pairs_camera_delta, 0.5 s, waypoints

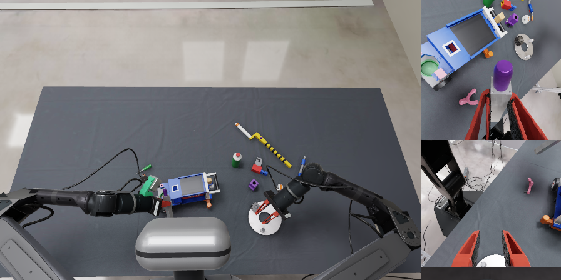R 173 263 971, -61 68 40, -54 -73 42, 32. L -151 214 959, 61 15 77, 75 18 -63, 16. Camera 1208, 2 -45 -89

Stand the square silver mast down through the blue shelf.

R: position x=+0 y=+0 z=+0 rotation rx=+0.0 ry=+0.0 rz=+0.1 grip=+1 | L: position x=+7 y=-60 z=+0 rotation rx=+24.9 ry=+14.6 rz=+19.1 grip=-16
